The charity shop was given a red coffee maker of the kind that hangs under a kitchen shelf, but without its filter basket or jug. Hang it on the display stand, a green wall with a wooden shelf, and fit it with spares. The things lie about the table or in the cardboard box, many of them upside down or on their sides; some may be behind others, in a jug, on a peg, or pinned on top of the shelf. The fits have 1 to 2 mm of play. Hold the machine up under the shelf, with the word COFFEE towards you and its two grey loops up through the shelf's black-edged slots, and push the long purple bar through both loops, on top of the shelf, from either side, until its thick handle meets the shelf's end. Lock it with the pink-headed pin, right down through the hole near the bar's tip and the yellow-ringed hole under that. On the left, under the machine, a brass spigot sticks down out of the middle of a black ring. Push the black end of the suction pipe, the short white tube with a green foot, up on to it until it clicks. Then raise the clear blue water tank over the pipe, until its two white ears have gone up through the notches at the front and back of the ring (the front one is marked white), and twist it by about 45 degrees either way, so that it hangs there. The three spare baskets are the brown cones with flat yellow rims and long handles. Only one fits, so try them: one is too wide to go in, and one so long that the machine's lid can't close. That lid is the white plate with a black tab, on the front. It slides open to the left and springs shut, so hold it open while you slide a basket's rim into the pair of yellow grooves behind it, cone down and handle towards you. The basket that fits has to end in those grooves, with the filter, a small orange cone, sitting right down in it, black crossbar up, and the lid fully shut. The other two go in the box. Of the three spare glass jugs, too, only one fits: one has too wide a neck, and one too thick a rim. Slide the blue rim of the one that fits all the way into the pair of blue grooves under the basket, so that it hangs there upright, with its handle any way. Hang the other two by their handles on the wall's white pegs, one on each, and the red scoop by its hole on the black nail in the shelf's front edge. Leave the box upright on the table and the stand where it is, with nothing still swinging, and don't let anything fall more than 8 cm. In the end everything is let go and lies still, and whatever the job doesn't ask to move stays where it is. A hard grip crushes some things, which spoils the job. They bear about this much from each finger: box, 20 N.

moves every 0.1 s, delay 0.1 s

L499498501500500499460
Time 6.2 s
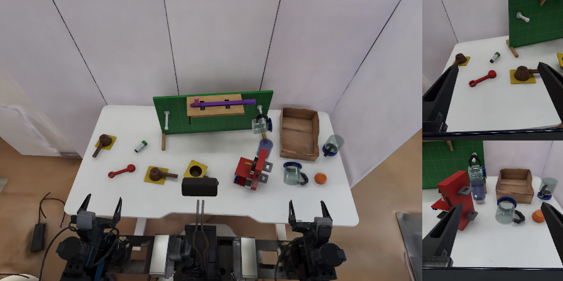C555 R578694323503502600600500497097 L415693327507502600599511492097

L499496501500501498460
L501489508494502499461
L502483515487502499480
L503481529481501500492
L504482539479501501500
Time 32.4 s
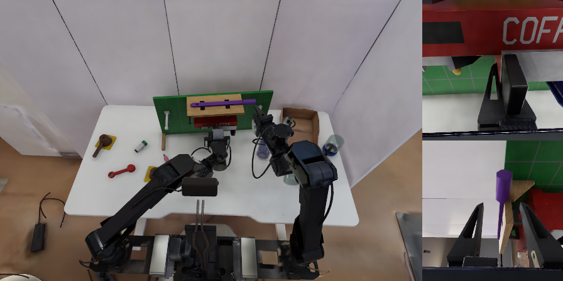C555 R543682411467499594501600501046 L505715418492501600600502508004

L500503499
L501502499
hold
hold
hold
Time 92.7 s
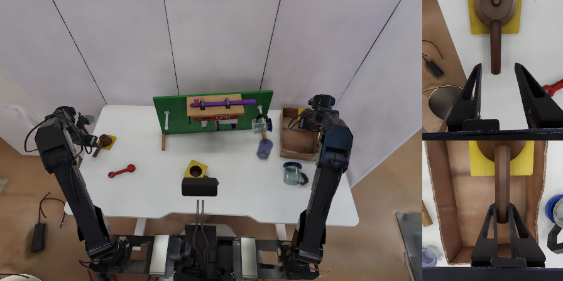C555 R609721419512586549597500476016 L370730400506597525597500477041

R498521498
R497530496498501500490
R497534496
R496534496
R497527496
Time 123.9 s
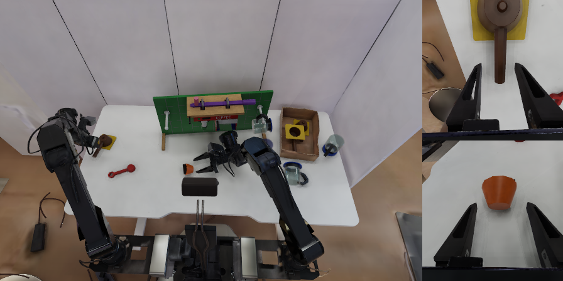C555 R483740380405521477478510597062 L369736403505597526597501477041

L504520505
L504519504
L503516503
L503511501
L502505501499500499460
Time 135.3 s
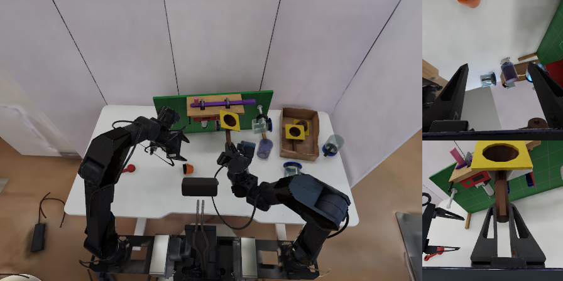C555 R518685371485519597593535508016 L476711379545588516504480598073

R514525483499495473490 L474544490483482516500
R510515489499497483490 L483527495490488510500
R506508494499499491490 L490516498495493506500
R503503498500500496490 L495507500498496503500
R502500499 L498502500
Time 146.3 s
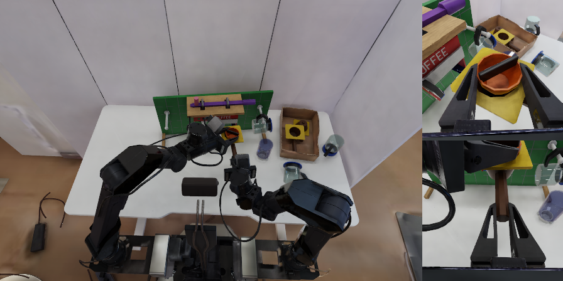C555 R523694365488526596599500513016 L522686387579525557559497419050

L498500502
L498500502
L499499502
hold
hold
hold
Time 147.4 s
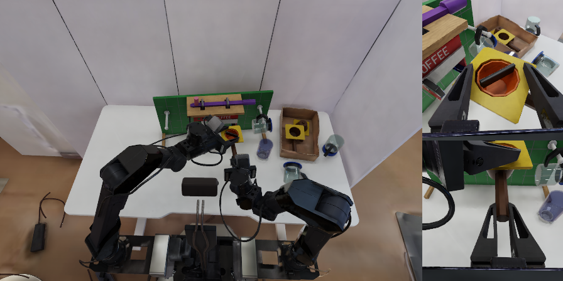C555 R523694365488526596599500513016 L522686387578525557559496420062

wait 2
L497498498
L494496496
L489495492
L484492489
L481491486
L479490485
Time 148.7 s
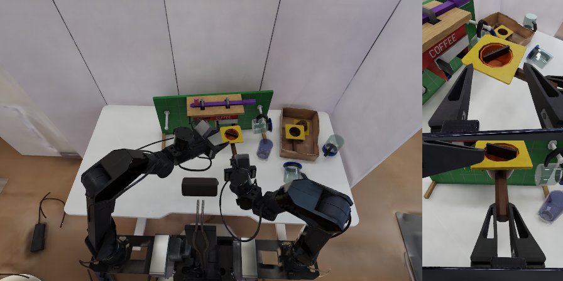C555 R523694365488526596599500513016 L512684380578526557559496420062

hold
hold
hold
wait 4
R505503500500499499490 L500502501501497500468
R510506500499499497490 L500503503500493501468
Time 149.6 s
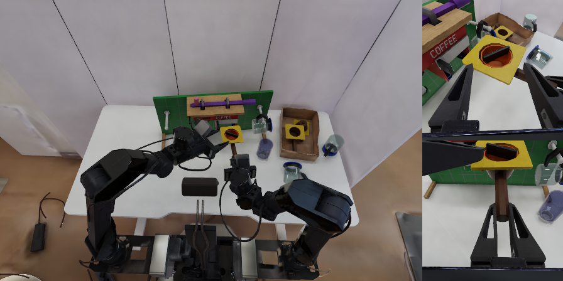C555 R523694365487526596599500513016 L512683380578525558560496420055

R528513508499503500490 L500509507498483502482
R543516515500507505490 L501512510497474502500
R548518519500508502490 L503515512497467502500
R544520520500505497490 L503519514496461503500
R529514515500503497490 L505518512496462503500
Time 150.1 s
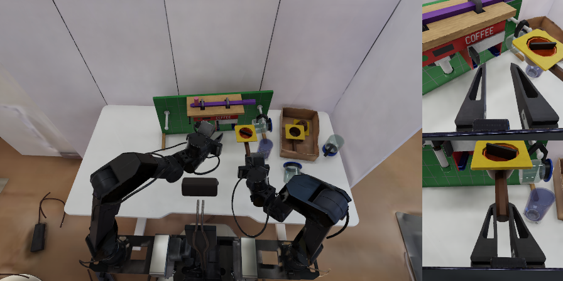C555 R538699371491524597600502508016 L507687388542528586590497458031

R518512509499502498490 L506516512497465503500
R505506504 L506511509498475503500
R503502501 L506509506498485502500
L504505503499491501500
L503502502500495501500
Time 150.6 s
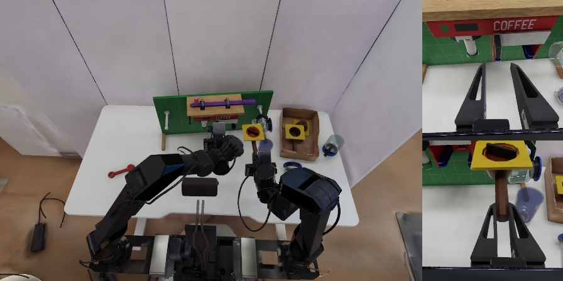C555 R544703374494525597600500506016 L507693393495534594600500505031

L503501500
L503501499
L503502499
L502502498
L502502498
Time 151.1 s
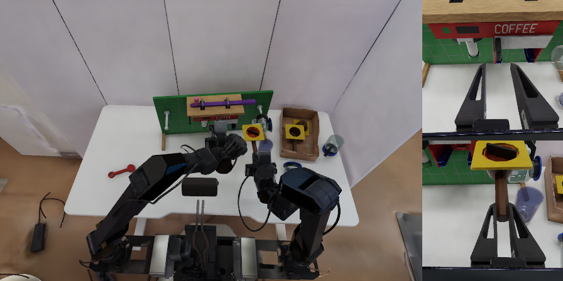C555 R544703374494525597600500506016 L507692394492534594600500508031

L502501499
L501501499
hold
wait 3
L499502505
L499503510
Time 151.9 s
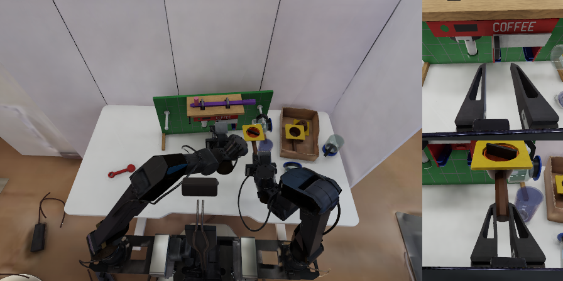C555 R544703374494525597600500506016 L508693393492534594600500508031

L498507519
L497511528500500500500
L496511528
L496509524
L497505517
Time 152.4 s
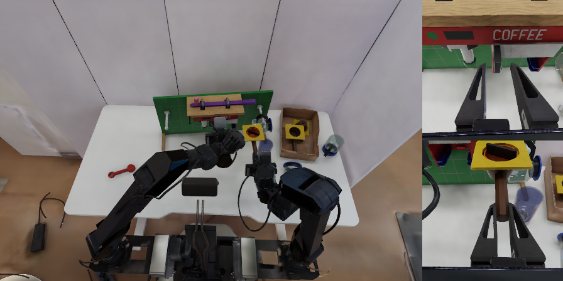C555 R544703374494525597600500506016 L508697403493534594600499508031

L498503512
L498501507500501501469
L499500504500501501469
L499499502500500501484
L500499502500500500493
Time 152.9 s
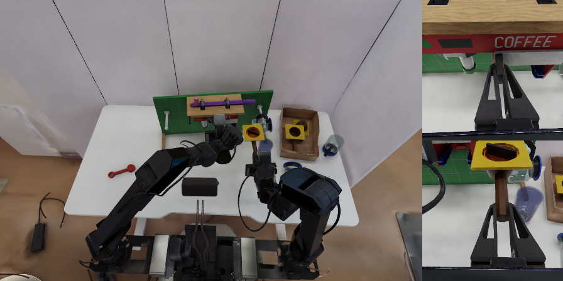C555 R544703374494525597600500506016 L507698406493533594600499508008

L500500502500500500493
L500500502500501500493
L499500501
L499500501
L500500502
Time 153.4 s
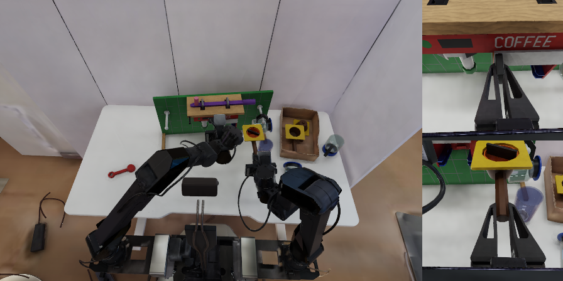C555 R544703374494525597600500506016 L507698406493533594600499508008

hold
R495500500 L496499501
R491500501 L493499500
R482500500 L485499500
R474499501 L477500500
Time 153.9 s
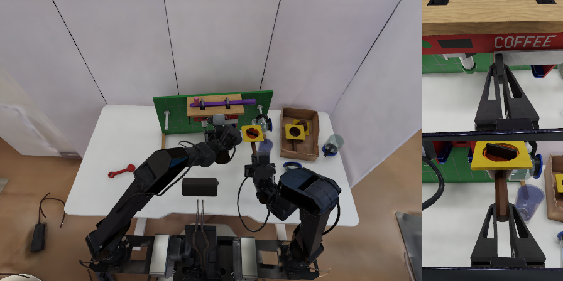C555 R543703373495526596600499506016 L507697406495533594600499506008

R469500500 L471502499
R469501500500498501490 L470501499
R469501500 L468501499
R470500501 L467501499
R470501500 L467501499
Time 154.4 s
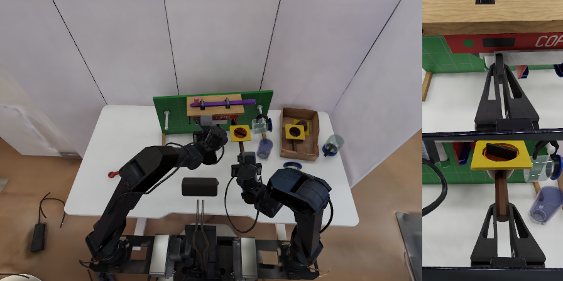C555 R530703374494526596600500507016 L495698405495533594600498506008

R470500500501498501490 L467501499
R477500500 L474500499
R484501500 L482501500
R492500500 L490500500
R496500500 L493500501
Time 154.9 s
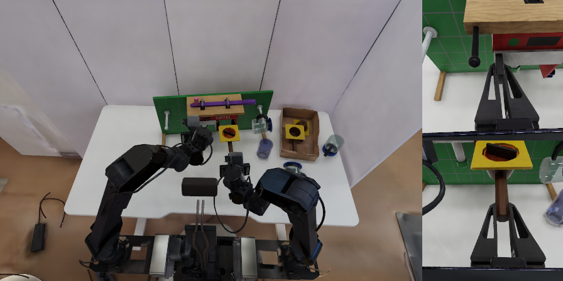C555 R520704374492525596600500508016 L485698404495534594600498506008

R498500501 L495500501
R498500501 L495500501
R498499501 L495500501
R498499500 L495501501
L496501501
L497500501
L498499501
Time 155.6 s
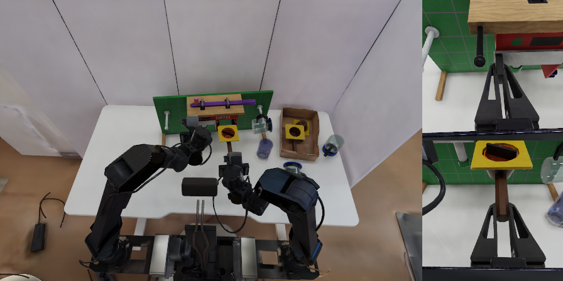C555 R520704374492525597600500508016 L484698404495534594600499506008

L498500501
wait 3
R500500502
R500499504
R499499507500501499490
R500499508
R500500507499501499490
R500500506
R500499503
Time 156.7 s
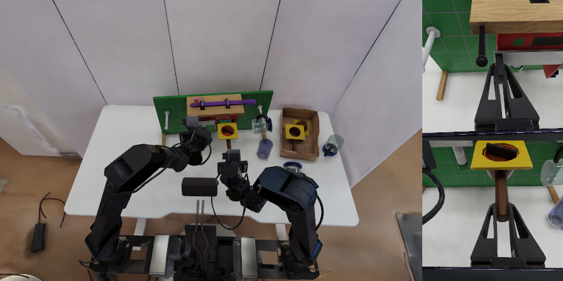C555 R519703376493525597600500507016 L484698404494534594600499506008

hold
hold
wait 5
R501501501
R502502501
R501501503
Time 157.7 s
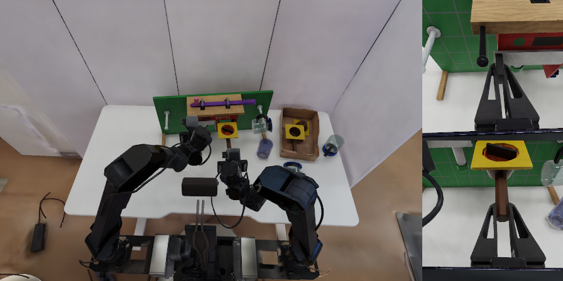C555 R519703377494525597600500507016 L484698404494534594600499507008

R500500505
R500501507
R499500508
R500500507
R500500505
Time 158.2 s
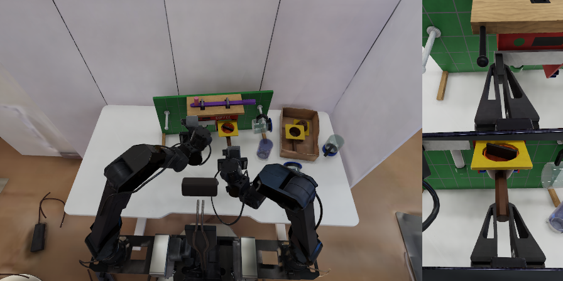C555 R519703380494525597600500507016 L484698404494534594600499507008

R500500503
hold
hold
hold
R500500504
R499500507
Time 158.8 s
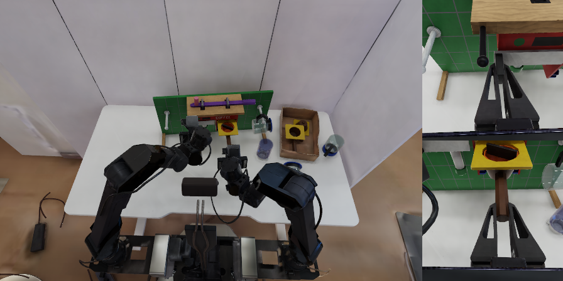C555 R519703381493525597600500507016 L484698404494534594600499507008

R499500512
R499500517
R499500519
R499500519
R498500519
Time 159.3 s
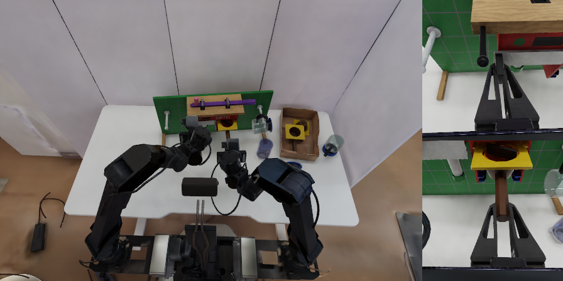C555 R519703388493525597600500507016 L484698404494534594600499507008

R498500519
R499500518
R499500516501500500490
R499500513
R499500510
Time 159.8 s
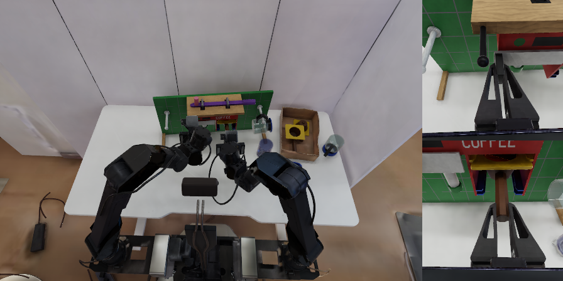C555 R518703396494525597600499507016 L484698404494534594600499507008

R499500507
R500500505
R500500503
R500500501
hold
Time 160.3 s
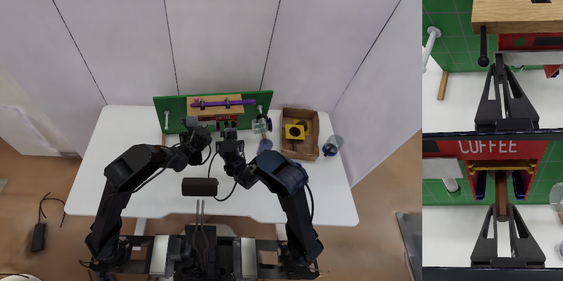C555 R518703399494525597600500507016 L484698404494534594600499507008

hold
R500500501500500500514
R500500501500500500514
R500500500500500500511
R499501498
R499501498
hold
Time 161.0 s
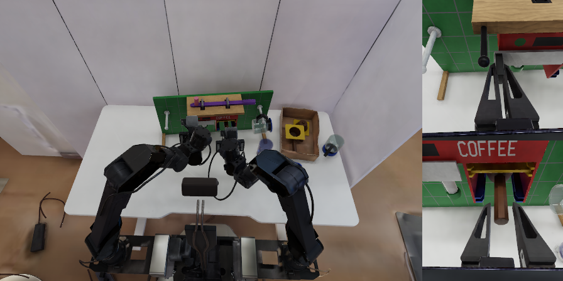C555 R518703399493524597600500507028 L484698404494534594600499507008

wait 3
R500499495
R501498491
R501497483
R502493478
R501493481
R500495487
R505498494 L505500500
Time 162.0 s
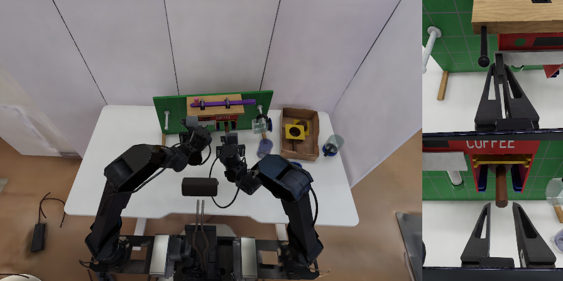C555 R518702392493525597600499507028 L484698404494534594600499507008

R508499497 L509501500
R522499499 L518501501
R533498500 L525501502
R543498500 L529501502
R545497499 L529501502
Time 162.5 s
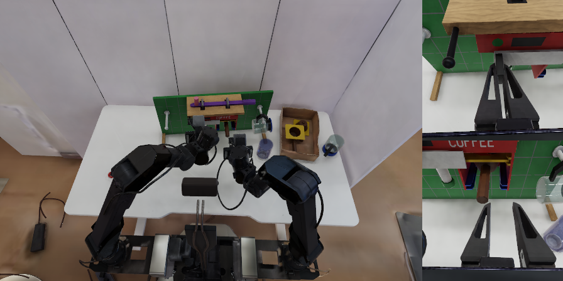C555 R526701391492525597600500508028 L490698404494534594600500507008

R542498499 L528501502
R537498499 L527501502
R525499499 L524500502
R516500499 L522500502
R506500499 L517500502
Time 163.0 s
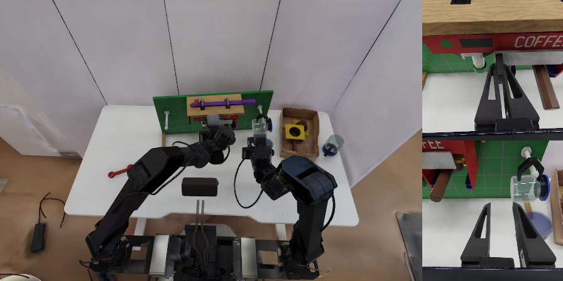C555 R542700390493525597600500507028 L503698405494534594600500507008

R503499499 L513500501
R501499499 L508500501
L505500500
L503500500
hold
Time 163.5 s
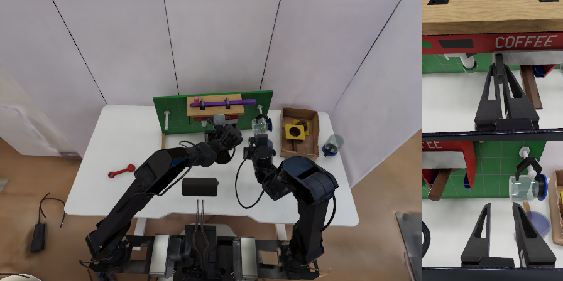C555 R543700390493525597600500507028 L507698406493533594600500507008

hold
hold
hold
L501499500500500500521
L501499500500500500521
L502500498500500500515
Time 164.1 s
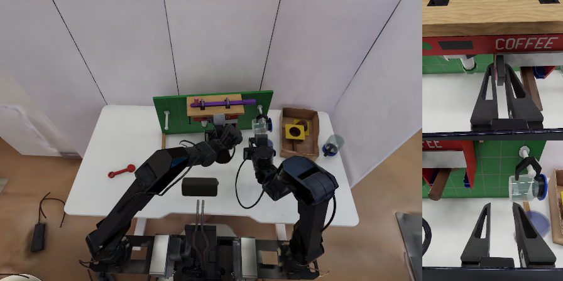C555 R543700390493525597600500507028 L506698407492533594600500508019

L506500494
L505500495
L504501496
L502501497
L501499496
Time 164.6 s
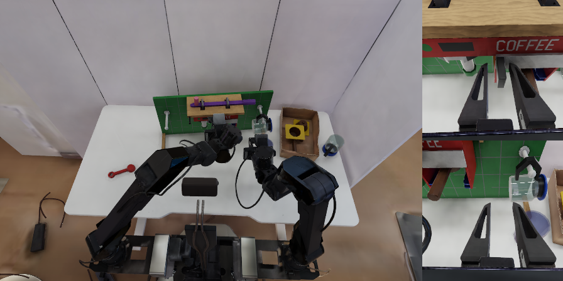C555 R543700390493525597600500507028 L507697407493533594600499508028

L501497494
L501493485
L502492477
L503488474
L502488476
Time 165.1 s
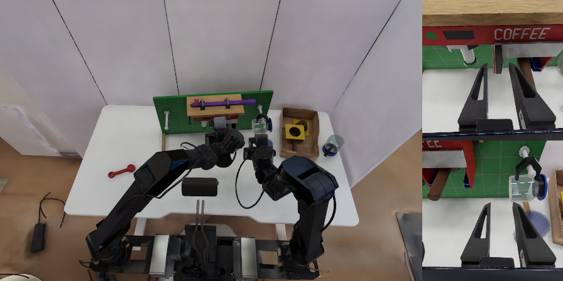C555 R543700390493525597600500507028 L508696401492533594600500508028

L500492484
L500496490
L499499496
L499499498
hold
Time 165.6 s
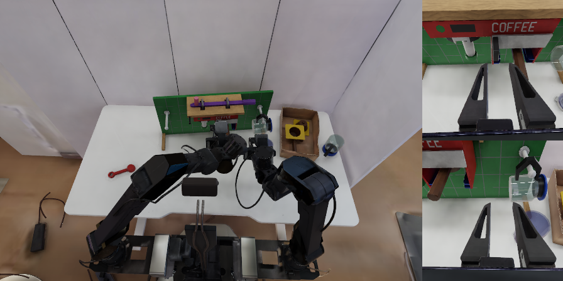C555 R543700390493525597600500507028 L508694395493533594600500508028

hold
hold
hold
hold
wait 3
R502498498499499497540 L501499499500500496540
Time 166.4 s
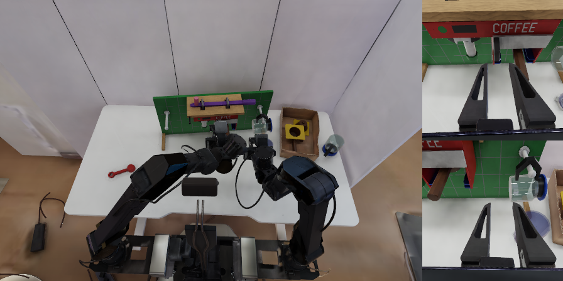C555 R543700390493525597600500507028 L508694395493533594600500508028

R504497496499499494540 L503497499500501493540
R509490488498496483540 L506489497502502482537
R514487480495493473524 L509482495504503470519
R518484475493490468511 L510476493505503462507
R519487474492488465500 L510474492505504458500
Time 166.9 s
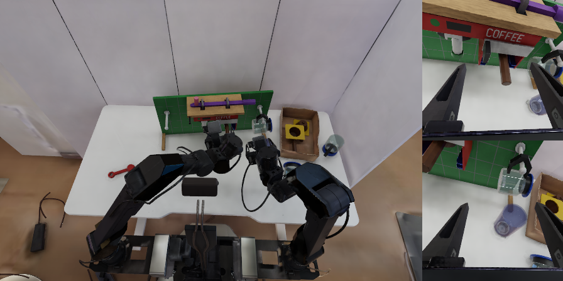C555 R548699383495535594593468517084 L511689393505530595594467505079

R517492480490486464500 L511475491506504458500
R514497486488485464500 L510475491506504457500
R511500494486484466500 L512477491505505457500
R508504498484483467500 L511478491505504458500
R507504503483481468500 L511478492505504459500
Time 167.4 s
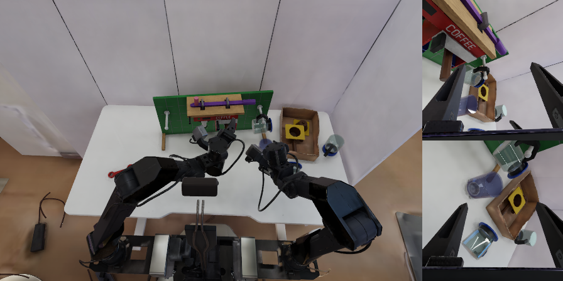C555 R555699374500558581545427552085 L516675389527507596541409495079

R505505506481479469500 L512479491505504460500
R504507512479478471500 L510486494504503468500
R502508516478477473500 L509490495504503475500
R501512524477475476500 L506493497502501484500
R499516530476474478500 L504496499501500491500
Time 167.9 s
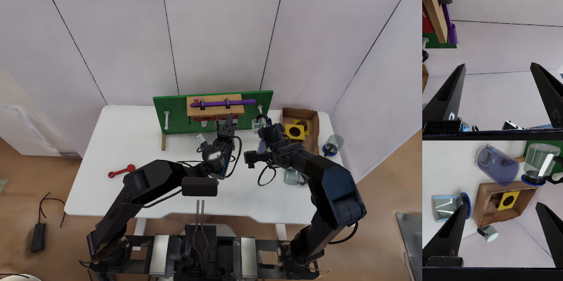C555 R558703377509582557476447581085 L520665386530482594482402487079

R500525535476475481500 L502497499501501496500
R499532537475475484500
R501533531479480489500
R500531525483485493500
R501521514489491496500
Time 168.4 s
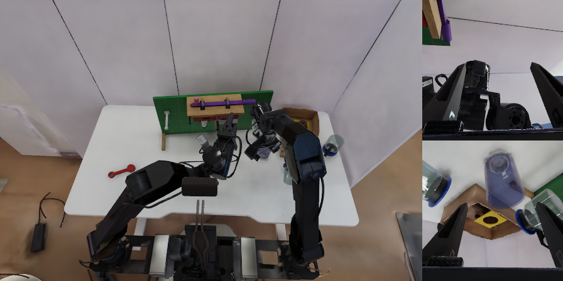C555 R558716391517595525431493572085 L521664385529480594477404487079

R500512510495495498500
R500504504
R500501503
hold
hold
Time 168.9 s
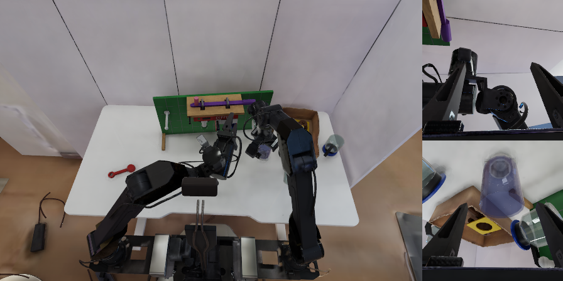C555 R558719394518596519426500567085 L521664385529480594476404486079

hold
hold
hold
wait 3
R501504500
R501508501
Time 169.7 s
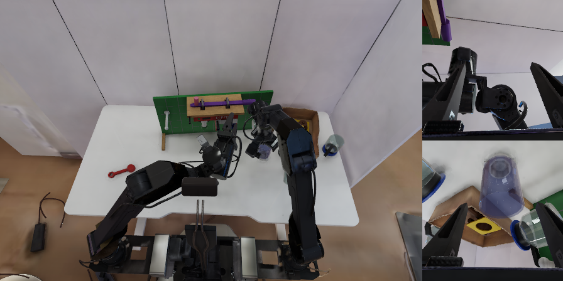C555 R558719395518596519426500567085 L521664385529480594476404486079

R503517503
R505525503
R506527502
R505524501
R504521502
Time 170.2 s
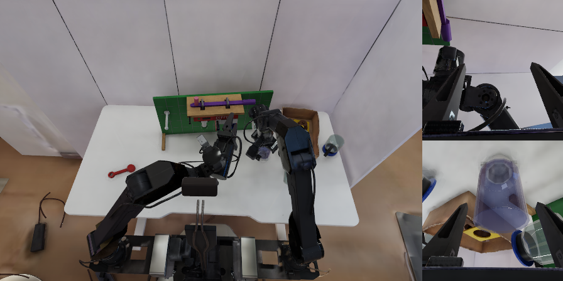C555 R560728397518596520426499567085 L521664385529480594476404486079

R503520501
R503515500
R502511499
R501505500500500501460
R500503499500500501460
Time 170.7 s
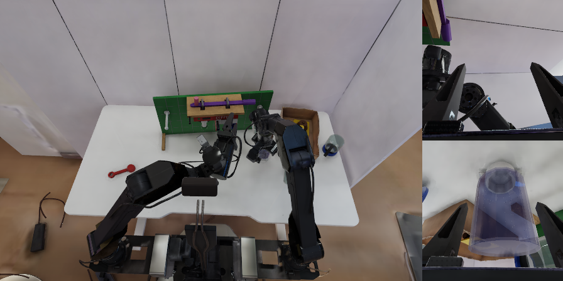C555 R561734398518596520426499567078 L521664385529480594476404486079

R500501499499500500460
R500501499499500500460
R500502498499500500460
R500502498500500500460
R500496500
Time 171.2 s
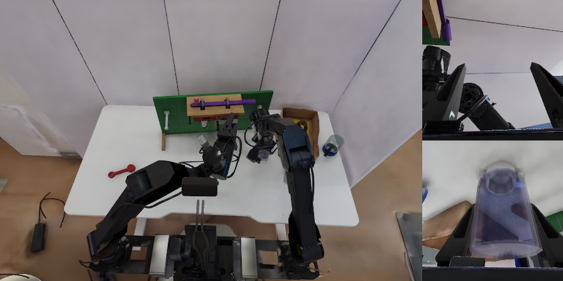C555 R561735398517596520426499567060 L521664385529480594476404486079

R500491500
R499481500
R499474502
R499476504
R499481504
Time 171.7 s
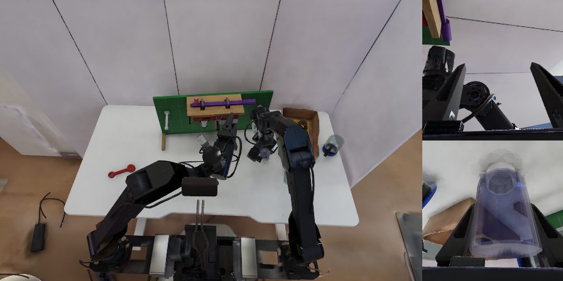C555 R561730397518597517426502567060 L521664385529480594476404486079

R499488503
R499493503
R499494502
R500495502
R499495502
R499495502
R500495502
